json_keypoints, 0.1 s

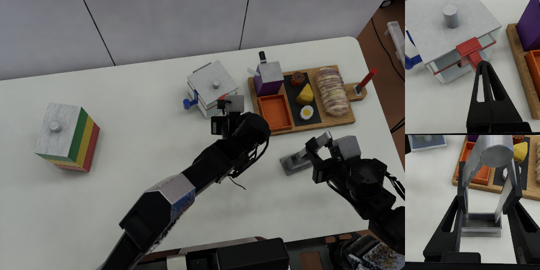R 262 -241 166, 86 19 -48, 21 -98 -1, 46. L 413 -61 112, 87 -12 -48, -12 -99 2, 0. Camera 71 65 922, 32 -5 -95, -15 -99 0
{"right": {"points": [159.0, -263.3, 224.0, 254.8, -208.6, 166.6, 268.5, -272.7, 165.7]}, "left": {"points": [309.2, -46.5, 169.9, 411.9, -70.5, 111.9, 414.4, -50.7, 111.5]}}

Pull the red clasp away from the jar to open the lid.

{"right": {"points": [159.0, -263.1, 224.1, 255.1, -210.0, 166.5, 268.0, -271.2, 165.6]}, "left": {"points": [304.5, -47.7, 162.9, 406.2, -71.6, 103.0, 408.8, -51.8, 102.9]}}
